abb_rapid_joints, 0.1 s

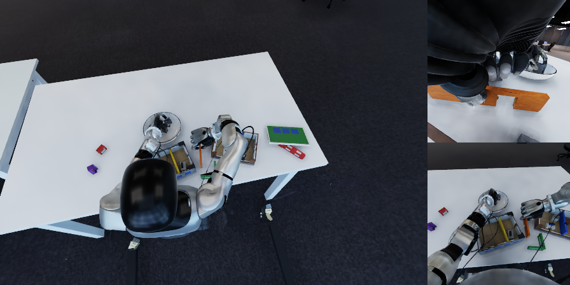R joints -91 -49 128 35 -41 -54 -50, 292 -119 37, -2 1 -100, -3 -100 -1, 7, tips -9 -86 129, -10 -106 128, 0 -81 80, 14 -82 76, 29 -85 72. L joints -48 1 -20 50 18 25 7, 466 24 32, 39 -66 -64, 89 44 9, 31, tips -7 71 135, -10 115 132, 0 80 79, 14 84 74, 31 84 74. Camera -142 -125 831, 50 -6 -87, -14 -99 0
T_ROB_R: MoveAbsJ [-90.9,-48.7,128.0,35.1,-41.0,-54.1,-50.2], vmax, fine, tool0;
T_ROB_R: g_MoveTo 7.4;
T_ROB_R: Set_thumb [-9.0,-86.5,129.3];
T_ROB_R: Set_index [-10.0,-106.2,127.9];
T_ROB_R: Set_middle [-0.1,-80.7,80.0];
T_ROB_R: Set_ring [14.2,-82.4,76.0];
T_ROB_R: Set_little [29.1,-84.6,72.3];
T_ROB_L: MoveAbsJ [-47.6,0.9,-20.0,50.0,17.8,24.5,7.4], vmax, fine, tool0;
T_ROB_L: g_MoveTo 31.5;
T_ROB_L: Set_thumb [-7.2,70.5,134.5];
T_ROB_L: Set_index [-10.2,114.8,132.4];
T_ROB_L: Set_middle [-0.5,80.1,79.5];
T_ROB_L: Set_ring [14.3,83.6,74.1];
T_ROB_L: Set_little [30.7,84.0,74.4];

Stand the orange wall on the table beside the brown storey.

T_ROB_R: MoveAbsJ [-89.4,-48.4,128.0,35.1,-41.3,-52.3,-50.4], vmax, fine, tool0;
T_ROB_R: g_MoveTo 0.0;
T_ROB_R: Set_thumb [-9.3,-85.6,129.7];
T_ROB_R: Set_index [-10.1,-106.8,128.1];
T_ROB_R: Set_middle [-0.1,-80.6,80.1];
T_ROB_L: g_MoveTo 37.2;
T_ROB_L: Set_ring [14.3,83.7,74.1];
